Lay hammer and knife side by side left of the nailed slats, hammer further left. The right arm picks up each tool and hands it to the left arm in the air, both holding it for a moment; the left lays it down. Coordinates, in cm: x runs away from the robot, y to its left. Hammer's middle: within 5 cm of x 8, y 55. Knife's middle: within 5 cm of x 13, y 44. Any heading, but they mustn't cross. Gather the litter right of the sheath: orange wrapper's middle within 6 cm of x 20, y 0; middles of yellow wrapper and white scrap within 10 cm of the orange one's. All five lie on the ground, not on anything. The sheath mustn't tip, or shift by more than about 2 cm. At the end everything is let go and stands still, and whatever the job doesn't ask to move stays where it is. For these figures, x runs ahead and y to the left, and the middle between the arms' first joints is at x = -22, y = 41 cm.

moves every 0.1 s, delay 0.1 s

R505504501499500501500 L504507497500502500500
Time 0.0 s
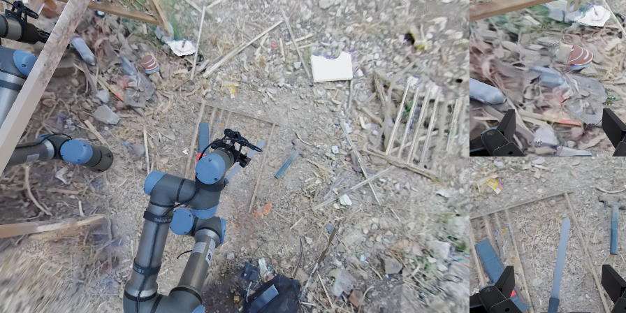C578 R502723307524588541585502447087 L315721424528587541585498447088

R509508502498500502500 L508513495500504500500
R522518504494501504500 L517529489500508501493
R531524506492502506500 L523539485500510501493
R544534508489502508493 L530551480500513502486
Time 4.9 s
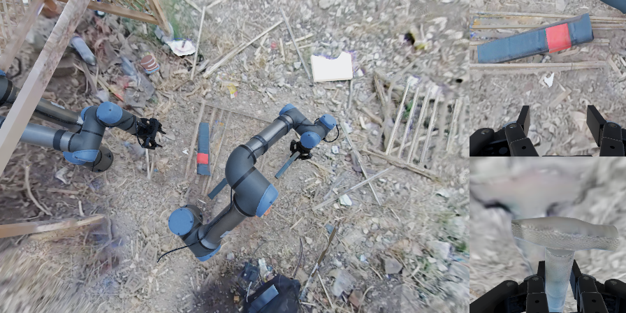C578 R583819317470588464576500435026 L415770327537593492480500402061

R498502501500500501474
R498502501
R497502501
R498503501
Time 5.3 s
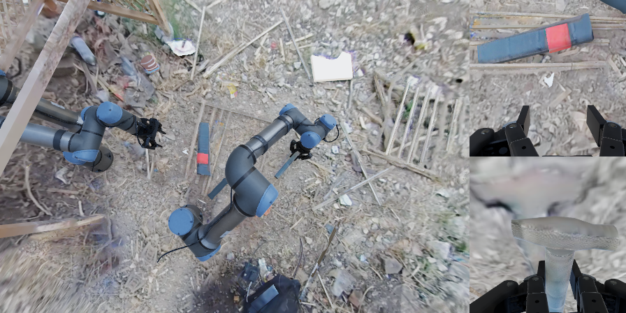C578 R583819317470588465576500435026 L415770327537593492480500402061

R498503501
R499502501
R499502501
R499493501
R498485501
R497468501
R496457502
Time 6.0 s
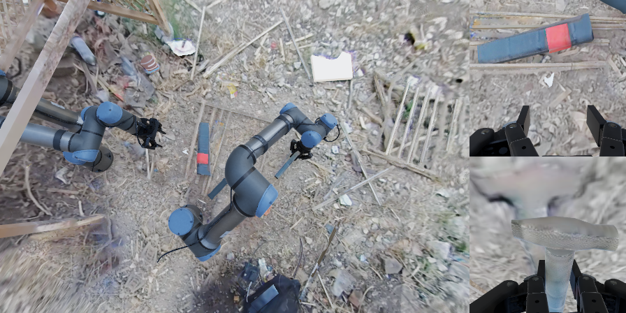C578 R582816317469588464576500435026 L415770327537593492480500402061

R483452503500502500490
R472456504500504500490
R450468505500509500490
R438480505500513500490
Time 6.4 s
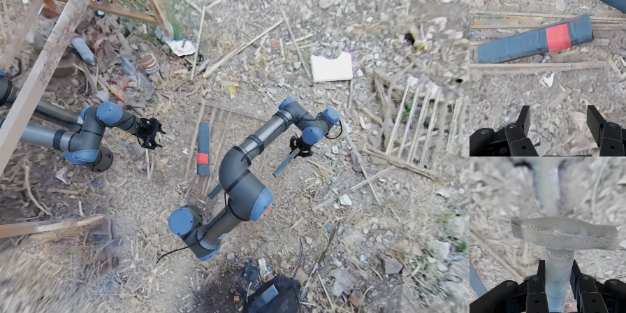C578 R576800317468588465574500432026 L415770327537593492480500402061

R427490505500516500490
R428492505500515500490
R428494505500514500490
R428494505500514500490
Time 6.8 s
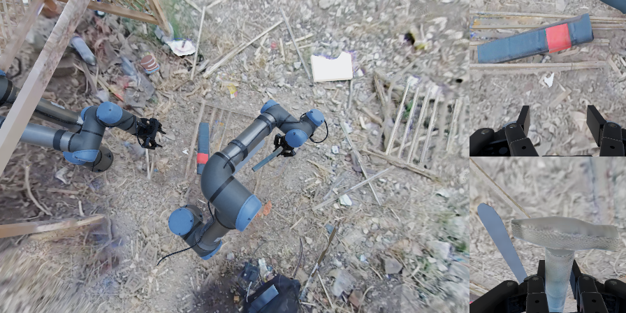C578 R551795318462588472560500420026 L415770327537593492480500402061

R428494505500515500490
R428495505500515500490
R428495505500514500490
R427495504500514500490
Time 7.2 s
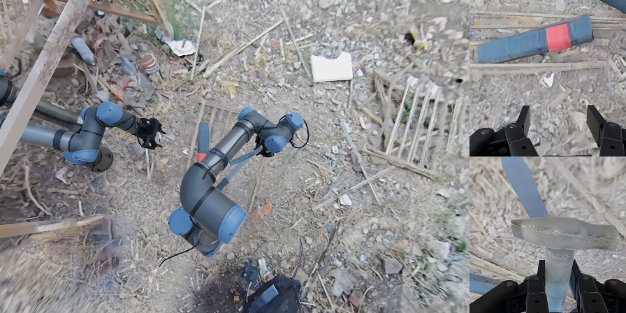C578 R526793319458588480543500410026 L415770327537593492480500402061

R427494504500514500490
R427494504500515500490
R428494505500515501490
R427495504500515501490
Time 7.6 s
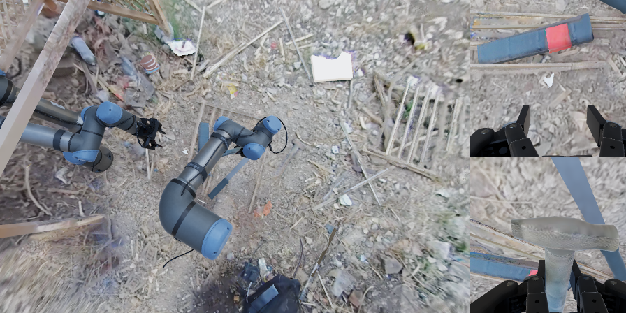C578 R500791320455589488526500403026 L415770327537593492480500402061

R428495504500514501490
R427495504500514500490
R428494504500514500490
R428494504500514500490
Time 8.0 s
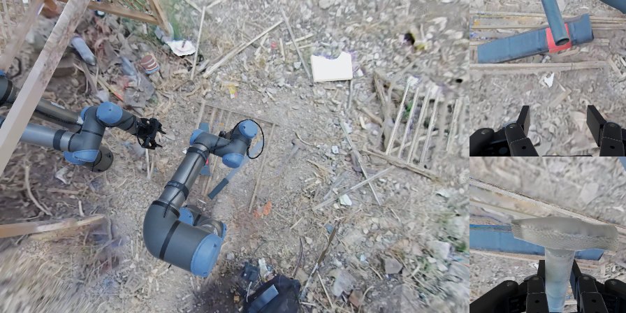C578 R474788322453588497508500400026 L415770327537593492480500402061

R428495503500514500490
R428495503500515500490
R435496503500513501490
R443496503500511501490
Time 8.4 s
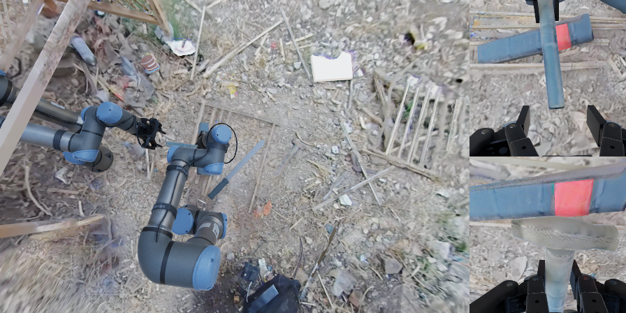C578 R449786323454589506489501401026 L415770327537593492480500402061

R462498502499507501490
R475498500499505500490
R490500500
R494501499
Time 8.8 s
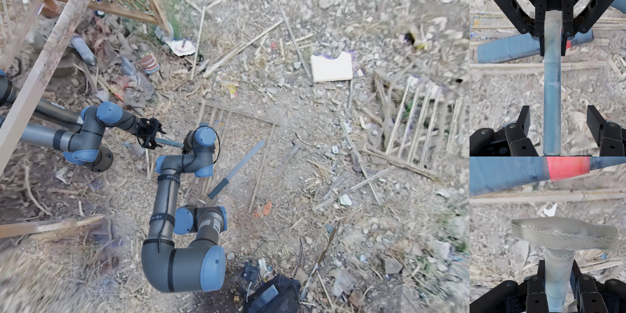C578 R436785323454588509480500402026 L415770327537593492480500402061

R498501500
R498501499
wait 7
L505506499
L509513498500501500500
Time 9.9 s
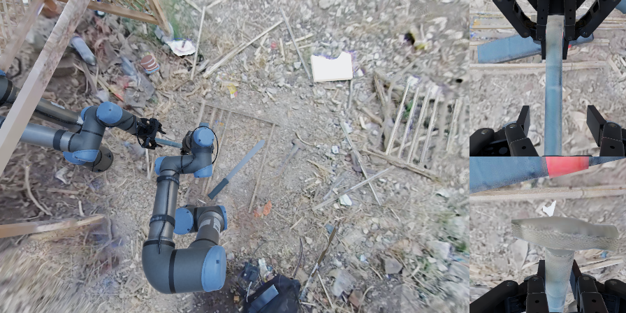C578 R435785323454588509479500402026 L415770327537593492480500402061

L514523497
L516529497500502500500
L515530497500502500490
L512527498500501501490
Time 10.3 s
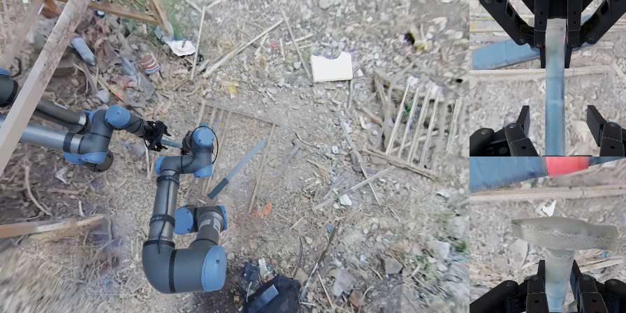C578 R435785323454588509479500402026 L420778326537592492478500402061

L507522498500500501490
L506518499
L503511499500500500460
L501505499500500500460
